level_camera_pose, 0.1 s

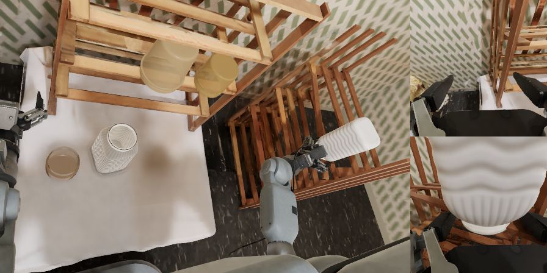R 929 743 425, 91 5 41, 41 0 -91, 100. L -117 723 383, -10 29 95, 100 1 10, 100. Camera 1028, 43 81 40, 88 -47 0
R732686356591505541541500409100 L471681346490529595600501510100

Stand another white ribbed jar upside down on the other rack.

R725686353591505541542500409100
